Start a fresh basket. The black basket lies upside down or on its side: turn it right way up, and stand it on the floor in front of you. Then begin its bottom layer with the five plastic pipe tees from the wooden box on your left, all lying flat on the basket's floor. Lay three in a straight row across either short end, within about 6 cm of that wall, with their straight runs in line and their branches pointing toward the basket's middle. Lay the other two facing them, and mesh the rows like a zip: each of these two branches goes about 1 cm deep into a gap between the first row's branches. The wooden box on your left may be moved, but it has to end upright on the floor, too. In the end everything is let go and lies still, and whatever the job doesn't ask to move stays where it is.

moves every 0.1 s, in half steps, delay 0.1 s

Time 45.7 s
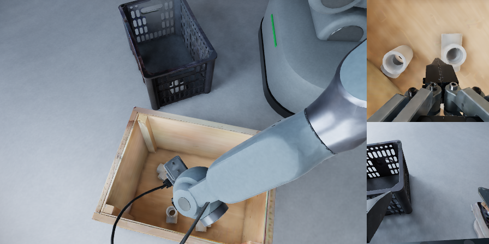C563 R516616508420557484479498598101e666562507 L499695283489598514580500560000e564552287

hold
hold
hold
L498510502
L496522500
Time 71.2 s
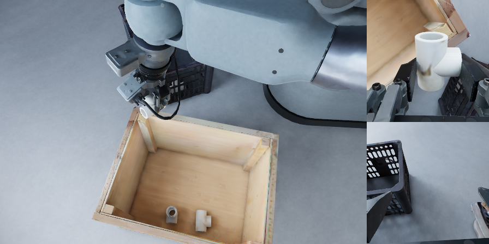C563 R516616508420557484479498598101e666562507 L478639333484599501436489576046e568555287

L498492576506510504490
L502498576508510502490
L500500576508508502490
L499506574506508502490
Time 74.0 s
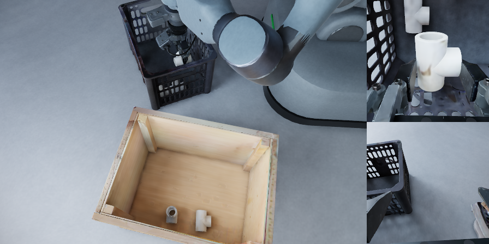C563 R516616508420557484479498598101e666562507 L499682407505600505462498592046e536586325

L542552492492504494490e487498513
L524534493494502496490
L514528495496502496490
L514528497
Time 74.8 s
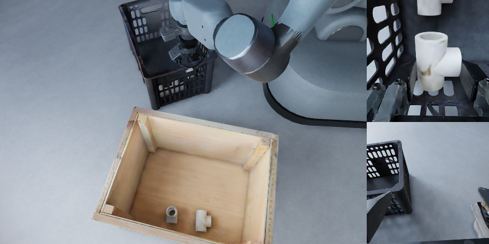C563 R516616508420557484479498598101e666562507 L509696405511599498464506593046e535587329

L498510502
L502514500
L502514502
L504514502e490496508
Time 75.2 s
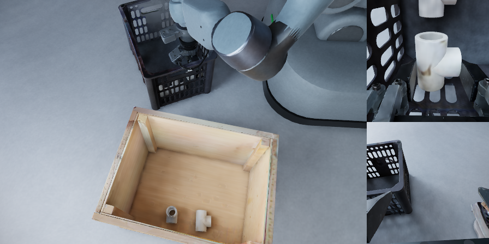C563 R516616508420557484479498598101e666562507 L509698404511599497464507593046e534587330

L504512502e488494509
L498506500
L496500502
L496498506
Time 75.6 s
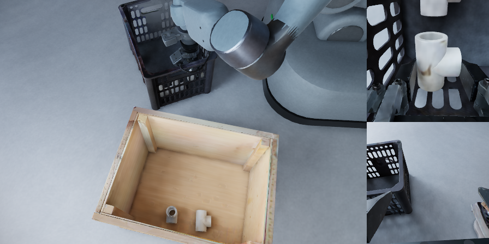C563 R516616508420557484479498598101e666562507 L510701404511599497464507593046e533586330

L498498506
L498498504
L498498504
L498498504
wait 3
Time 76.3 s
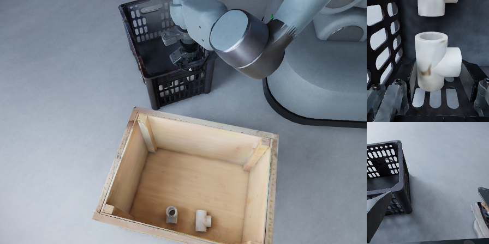C563 R516616508420557484479498598101e666562507 L510700404511599497464507593046e533586331

hold
L500516496500502500490
L500530492500504500490
L502526490
L506524492
L504522498
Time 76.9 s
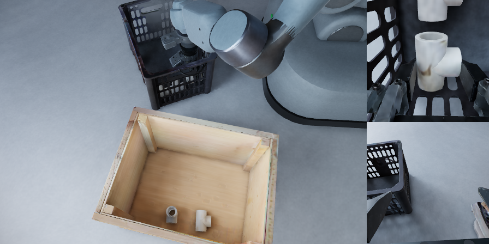C563 R516616508420557484479498598101e666562507 L509704404510599497465506594046e533587332

L504522498
L504520498
L502518498
L504518496
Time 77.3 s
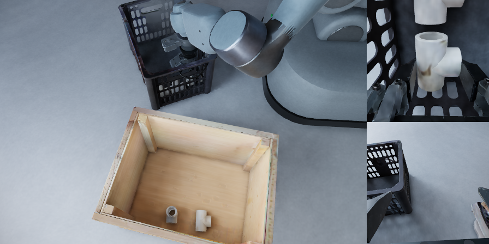C563 R516616508420557484479498598101e666562507 L509708404510599497465506594046e533588333

L504518498
L504514498
L504508498498500498514
L502504498498500498509
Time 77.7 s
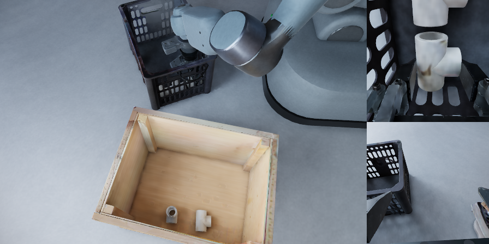C563 R516616508420557484479498598101e666562507 L509710404511599497465507594047e533589334

L504502498500500500506
L504502498
L502502496
hold
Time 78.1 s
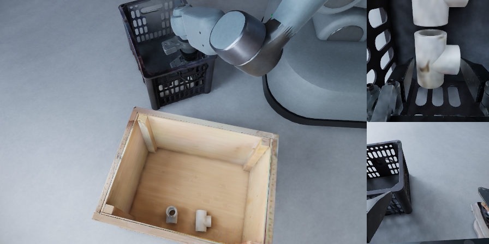C563 R516616508420557484479498598101e666562507 L510711404511599497465507594055e533589335

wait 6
L500484500
L500470500
L492440506
L484418511
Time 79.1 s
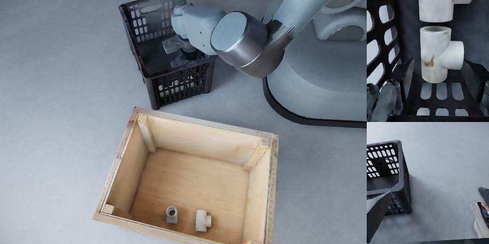C563 R516616508420557484479498598101e666562507 L511707403511599496465508594055e533588333

L469400521506494504500
L459394528510490506500
L449400526512486505500
L445406525512484507500
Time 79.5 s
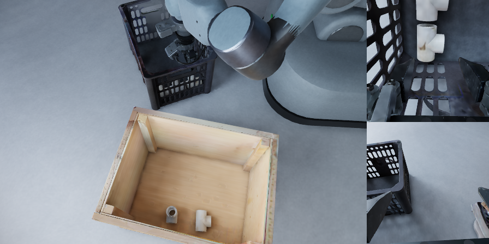C563 R516616508420557484479498598101e666562507 L505689406510600501460503592055e531582327

L443412513512482509500
L444412507512482509500
L449418488510482510500
L455422478508480510500
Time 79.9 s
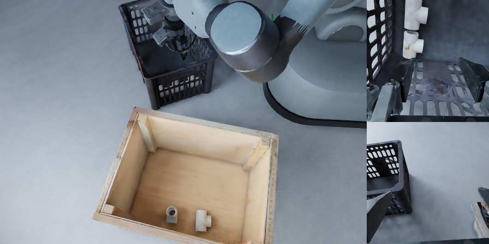C563 R516616508420557484479498598101e666562507 L494672407503599510449493586055e531577321

L466434466506482510500e526480455
L472440461506484508500e530482457
L484452451502486506500
L487456447500486508500
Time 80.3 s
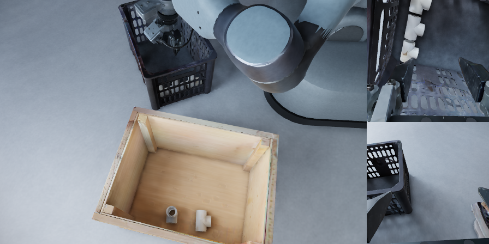C563 R516616508420557484479498598101e666562507 L487660399496599514439486578055e536572312

L491460444500486506500
L491464444500486506500
L491468440498486506500
L497470440498488506500
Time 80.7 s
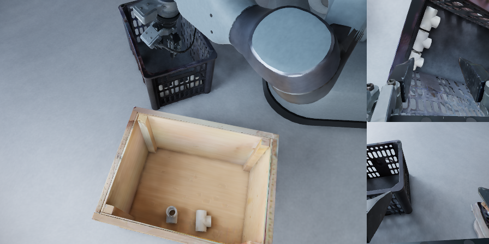C563 R516616508420557484479498598101e666562507 L485652387490599512432484572055e542566303

L497472438498488504500
L497474436498486504500e541482470
L497476436496486504500e541486472
L501480434494488502500
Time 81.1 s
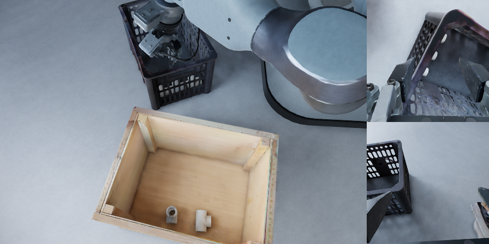C563 R516616508420557484479498598101e666562507 L484647374485598509427483566055e550561296

L499482434494488502500
L499484432494486502500
L499488432494486502505
L499490432492486500505
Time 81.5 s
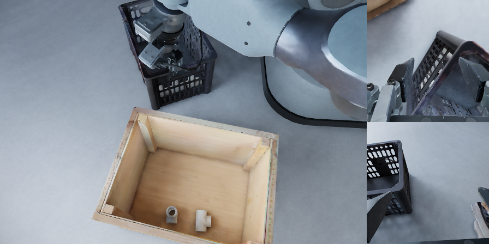C563 R516616508420557484479498598101e666562507 L484644360483598503421484560055e557555291

L501494430492486500505
L501496430492486500500
L503500428492484498500e526492489
L503504430492484498500e524496493
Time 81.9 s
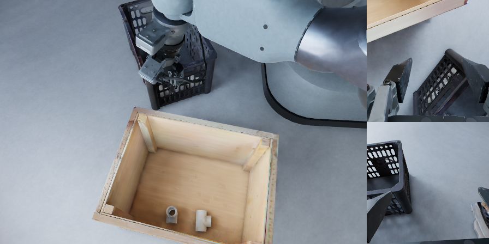C563 R516616508420557484479498598101e666562507 L484643345483598496416487553060e562551288

L505510428490484498500
L507512428490486498500
L509518432490486496500
L509522430490484496500
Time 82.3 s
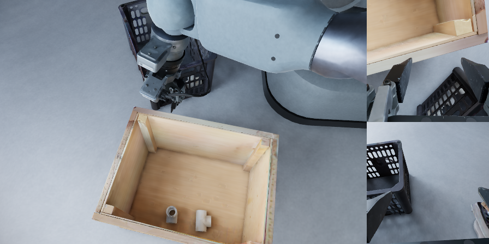C563 R516616508420557484479498598101e666562507 L485644331484598488411491545060e566549286

L515530433490486496500
L515534433490486496500
L519540439492486494500
L519540441492486494500
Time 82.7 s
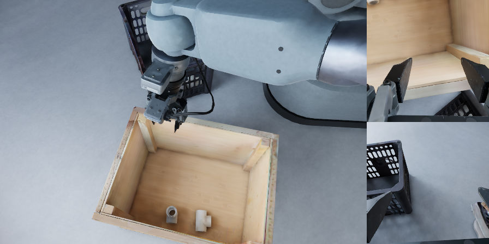C563 R516616508420557484479498598101e666562507 L487650318488597480407496536060e567548286

L521544443492488494500
L521546445494488496500
L526548449494488496500
L528548451494488496500e512518501
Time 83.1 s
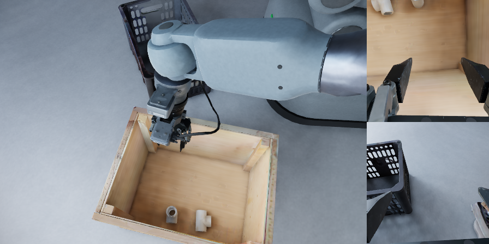C563 R516616508420557484479498598101e666562507 L491658307493596474404500528060e568549286

L530550453496488496500e514520501
L530550455496488498500
L530548453496490498500
L532548456496490498500
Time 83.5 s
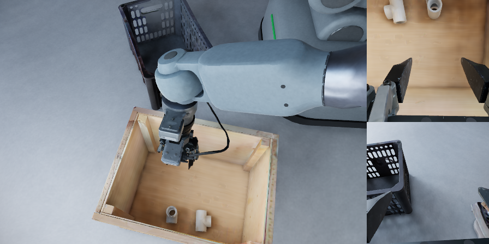C563 R516616508420557484479498598101e666562507 L496668297496595470402502521060e570551286

L536550456496490498500
L538550458498490500500
L538548456498490500500
L540548452496490500500e522518503
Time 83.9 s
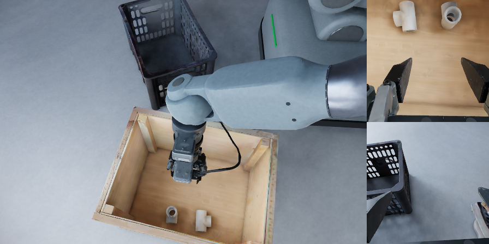C563 R516616508420557484479498598101e666562507 L502677289497595468401502515060e572552286

L538548452496492500500e524522503
L538550460500492500500
L534550458500492502500
L530548461498492502500
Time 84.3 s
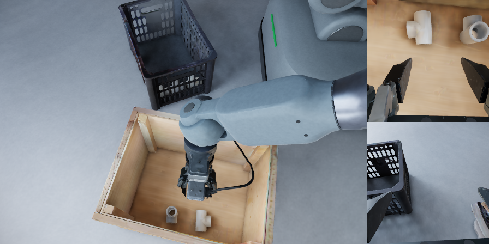C563 R516616508420557484479498598101e666562507 L509687279498594467400501510060e576555286

L523534477
L517530485e516528509
L511530485500498500500e518532509
L515530485
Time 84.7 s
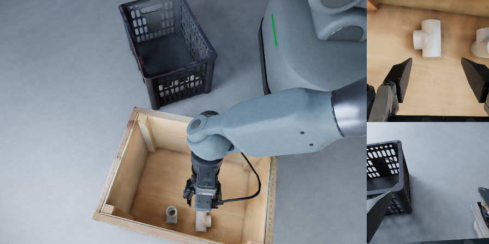C563 R516616508420557484479498598101e666562507 L512693274498594466400501508060e578559287

L509522486500496502500
L504514492
L504514496
L502514498
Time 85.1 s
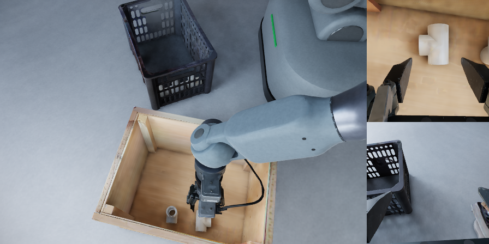C563 R516616508420557484479498598101e666562507 L514697272498594465400500506060e579562288

L502516498e510524510
L500516496e513526511
L504516498
L504512494
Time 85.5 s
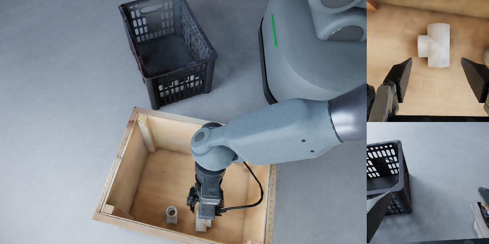C563 R516616508420557484479498598101e666562507 L514700271498594466400500506060e580565290

L502506498
L500504502
L498502504
L498502504
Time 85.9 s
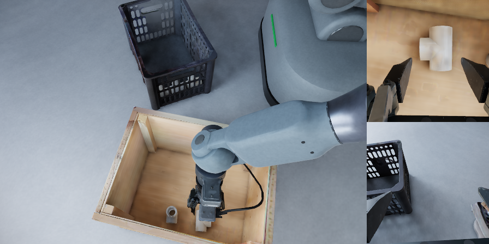C563 R516616508420557484479498598101e666562507 L515701270498594466400500506060e580566290

L498502504
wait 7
L500514490
L499526484
L501522486
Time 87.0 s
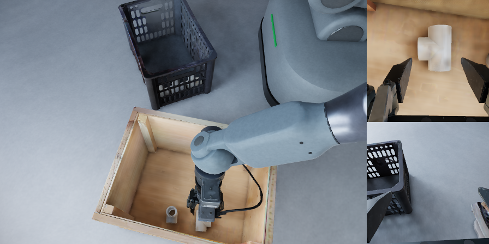C563 R516616508420557484479498598101e666562507 L514703270498594466400500506060e580568291

L501518488
L499518488
L502520490
L502516492
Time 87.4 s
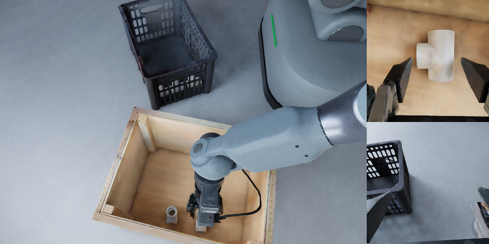C563 R516616508420557484479498598101e666562507 L514707267498594466400500505060e579571293

L500514492
L500514494e502518510
L500514494e503518512
L504514496
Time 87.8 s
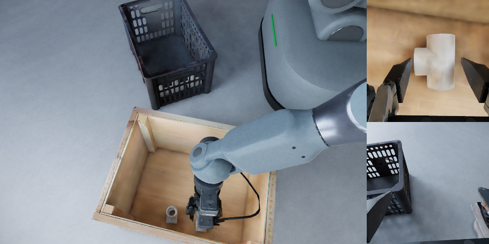C563 R516616508420557484479498598101e666562507 L514710266498594466400500506060e579574294

L506508494500498500476
L500502498500498500476
L498500500500500500482
L500500500500500500491
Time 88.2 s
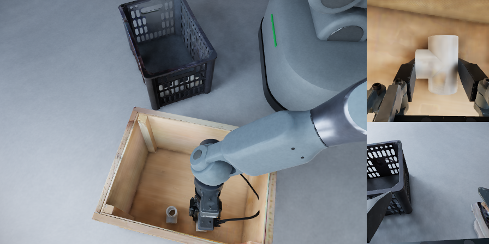C563 R516616508420557484479498598101e666562507 L514711266498594466400500505046e579575295

L500500500500500500491
L500500500500500500491
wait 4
L500486502
L498472504
L493448512500502500490
L489432521500504500490
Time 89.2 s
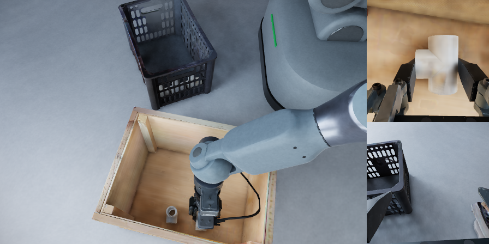C563 R516616508420557484479498598101e666562507 L514707266499594466400500505046e580572293

L480426537500508500490
L474428549500510500490
L473436555502510502490
L472440551502510502490e508478490
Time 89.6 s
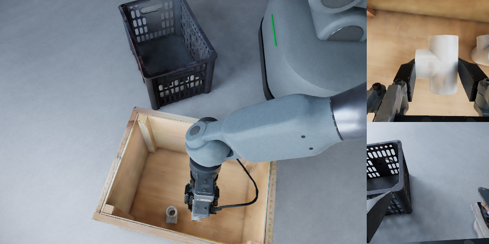C563 R516616508420557484479498598101e666562507 L510693273497594465400500510046e581564289

L474446547500510500490e506484494
L472448549500510502490
L470446547502510502490
L470444547502512502490
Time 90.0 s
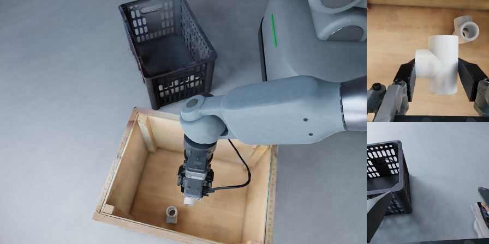C563 R516616508420557484479498598101e666562507 L505683282494594466401500516046e581560287

L466444546502512502490
L468444546502512502490
L466444546502512504490
L466444544502512504490
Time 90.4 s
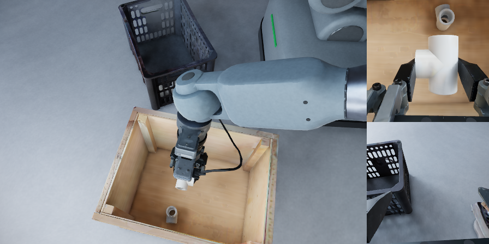C563 R516616508420557484479498598101e666562507 L500672291491594468403499523046e579556286

L468444546502512502490
L468442544502512504490
L468442546504514504490
L470444545504514504490
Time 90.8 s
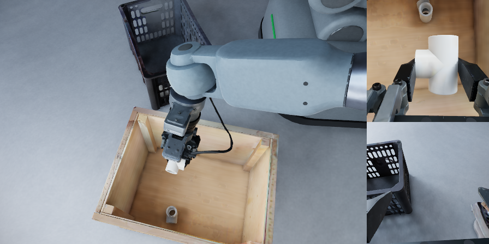C563 R516616508420557484479498598101e666562507 L494661300487595470405497531046e578554285

L470446547504514504490
L472446549504514504490
L472448553504514506490
L473452555506516506490
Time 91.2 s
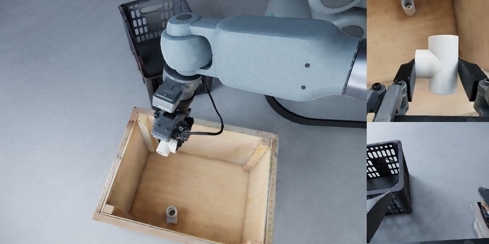C563 R516616508420557484479498598101e666562507 L489651309482595475409494540046e577552285

L477458559506516506490
L477462561506516506490
L479470569506518508490
L481474571506518508490
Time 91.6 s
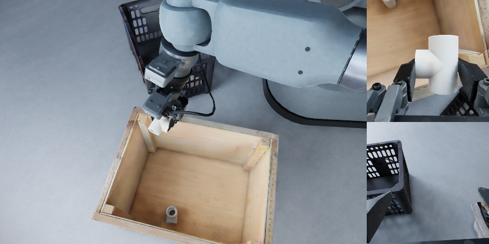C563 R516616508420557484479498598101e666562507 L484644321476595481414488550046e575553285

L485480575506518506490
L487484575506518506490
L492492576506518506490
L494494576506516506490
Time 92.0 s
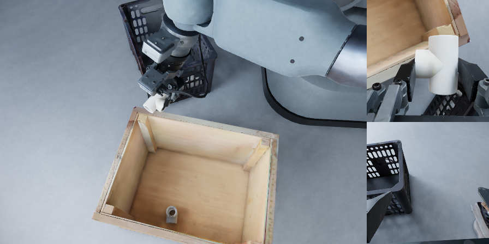C563 R516616508420557484479498598101e666562507 L481640335470595488421482559046e573557287

L496500578506516506490
L496502576506516506490e480520511
L498506576506518504490e479520513
L495506574504516506490
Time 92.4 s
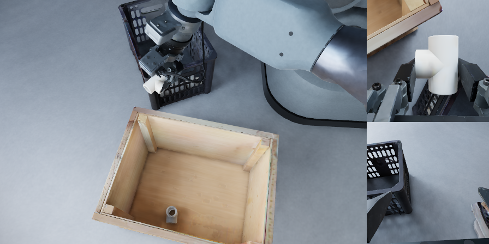C563 R516616508420557484479498598101e666562507 L480640350466594496429477567046e570563290

L498510576504516504490
L500512578504516504490
L497514574502516504490
L501518574502516502490
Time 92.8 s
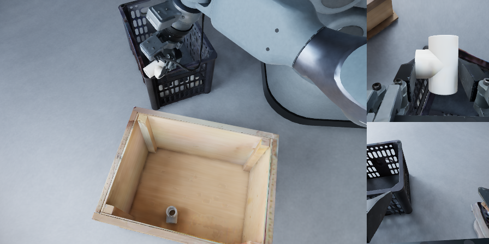C563 R516616508420557484479498598101e666562507 L479642365462593502438473574046e566570294

L501522572500514502490
L501526568500514502490e467528530
L503532568500514500490e465524530
L499532562498514500490
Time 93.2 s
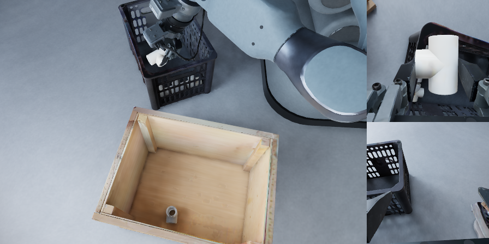C563 R516616508420557484479498598101e666562507 L479647379461592507446471580046e561577301

L501540562496514498490
L503546556494512498490
L504554550494512496490
L504558544492512496490
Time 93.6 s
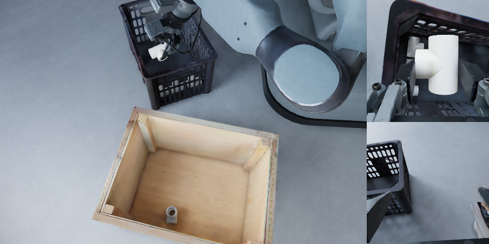C563 R516616508420557484479498598101e666562507 L479655392462592508454474585046e555584309

L502562534490510496490
L505568532490510494490
L505572522488508495490
L503572518488508497490
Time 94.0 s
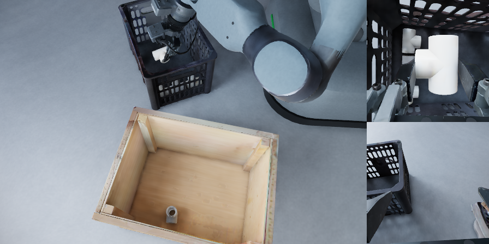C563 R516616508420557484479498598101e666562507 L480667399465594504460481590046e551590317

L503574512490506496490e482516535
L504576508490506494490e484514533
L502576502490504496490
L502570502492504496490
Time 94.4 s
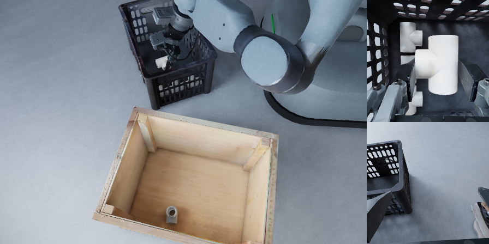C563 R516616508420557484479498598101e666562507 L480682402468595499464488593046e548593324

L504548498494502496490
L504540496
L502538500496500500490
L506538498
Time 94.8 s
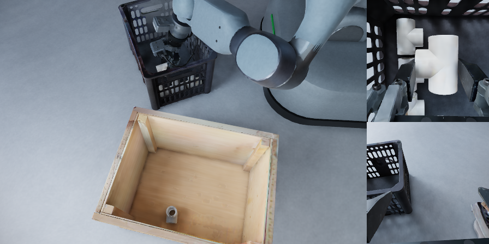C563 R516616508420557484479498598101e666562507 L480691402469595497465492593046e547596329

L506532502498502498490
L502520498
L502516500
L502514502
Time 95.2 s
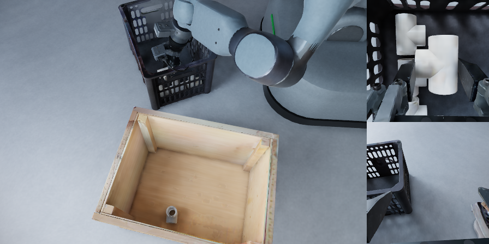C563 R516616508420557484479498598101e666562507 L480696402469595495466493594046e547597331

L504518500
L504518500
L504518500
L504516502
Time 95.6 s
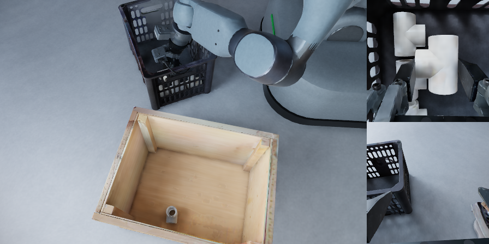C563 R516616508420557484479498598101e666562507 L480699402469595495466493594046e547598332

L504510500
L504506500
hold
hold
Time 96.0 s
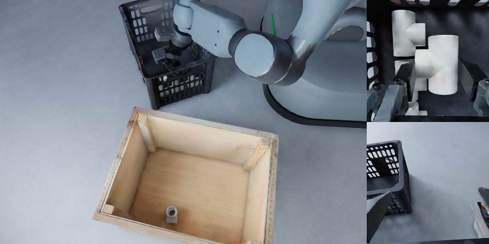C563 R516616508420557484479498598101e666562507 L480700402469595495466494594046e547598333

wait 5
L494508502
L486518503500498500490
L488528501
L492528496
L498526496
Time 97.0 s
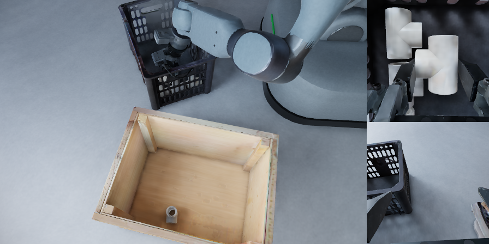C563 R516616508420557484479498598101e666562507 L479705403469595496465493593046e547599335

L500516496
L502512498
L500512498
L500516500
